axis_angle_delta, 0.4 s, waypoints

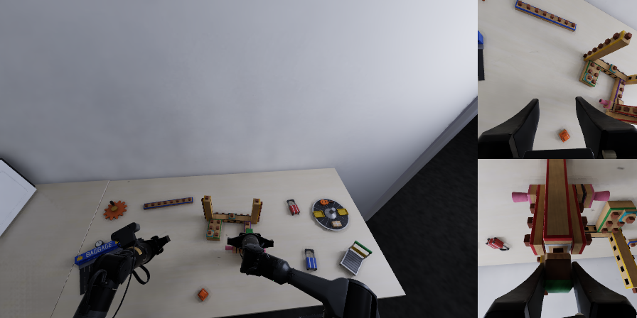R 285 -64 191, 62 -4 -78, 8 100 0, 29. L 226 268 271, 54 -6 -84, 36 -88 29, 45. Camera -40 7 971, 69 -4 -72, -3 -100 2

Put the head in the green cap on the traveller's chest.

right position: -0.1 0.0 -0.8; rotation: 0.28 -0.70 0.66 0.1; gripper: 1.7
left position: 0.0 0.0 0.0; rotation: -0.60 -0.40 -0.69 0.1; gripper: 4.5
